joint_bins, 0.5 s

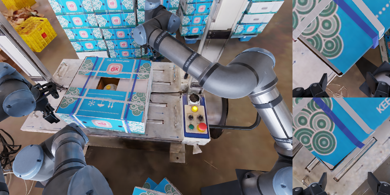R joints -43 -145 -31 -92 92 -87, 667 64 176, 1 5 -100, 72 69 4, 81. L joints -43 -41 -141 -88 88 94, 218 502 160, 2 -3 -100, -73 -68 1, 78. Camera -78 1 789, 57 8 -82, 9 -100 -3

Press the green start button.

128 129 127 127 128 128 235 127 124 128 135 127 127 226
